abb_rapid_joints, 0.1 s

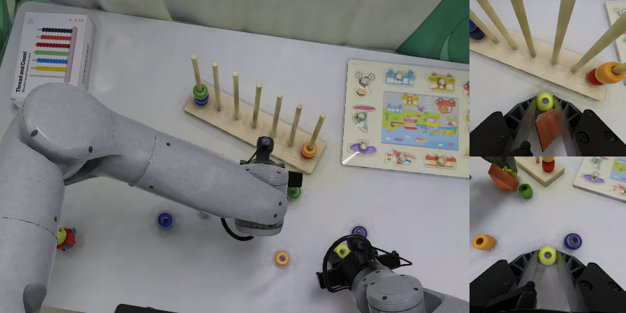R joints -41 -10 -23 -126 74 7 -32, 246 -212 17, 45 20 -87, 41 -91 0, 28. L joints 16 -83 31 -91 -141 -19 64, 376 -45 16, 44 3 -90, 7 -100 0, 27. Camera 81 -39 1092, 28 4 -96, 16 -99 0
T_ROB_R: MoveAbsJ [-40.7,-10.1,-23.5,-125.7,74.3,7.3,-32.5], vmax, fine, tool0;
T_ROB_R: g_MoveTo 27.5;
T_ROB_L: MoveAbsJ [16.2,-83.1,30.7,-91.2,-141.3,-19.4,64.3], vmax, fine, tool0;
T_ROB_L: g_MoveTo 27.4;

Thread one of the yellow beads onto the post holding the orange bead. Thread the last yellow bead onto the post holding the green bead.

T_ROB_R: MoveAbsJ [-40.3,-9.2,-23.2,-126.9,74.5,8.1,-32.6], vmax, fine, tool0;
T_ROB_R: g_MoveTo 0.0;
T_ROB_L: MoveAbsJ [15.5,-82.7,30.4,-92.2,-141.6,-19.2,65.1], vmax, fine, tool0;
T_ROB_L: g_MoveTo 0.0;
